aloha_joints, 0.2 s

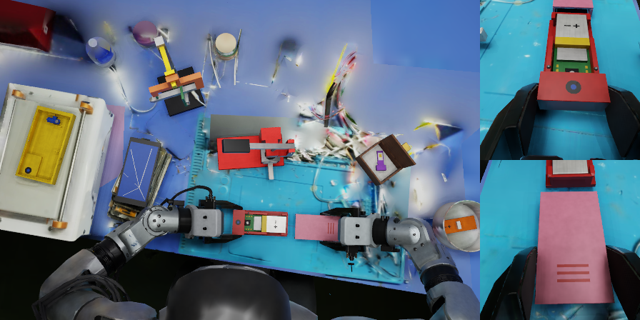R joints -14 -64 41 21 23 -39 56, 145 -171 15, 1 78 -63, 100 -2 -1, 50. L joints -22 52 -55 -1 -19 -12 -36, 150 9 12, 1 -90 -44, -100 0 -2, 50. Camera 159 8 873, 14 0 -99, 4 -100 1
[-0.375, 0.905, -0.953, -0.023, -0.336, -0.214, -0.632, 0.61, -0.237, -1.111, 0.716, 0.359, 0.396, -0.677, 0.972, 0.61]

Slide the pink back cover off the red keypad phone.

[-0.375, 0.905, -0.953, -0.023, -0.336, -0.214, -0.632, 0.42, -0.237, -1.111, 0.716, 0.360, 0.396, -0.677, 0.972, 0.46]
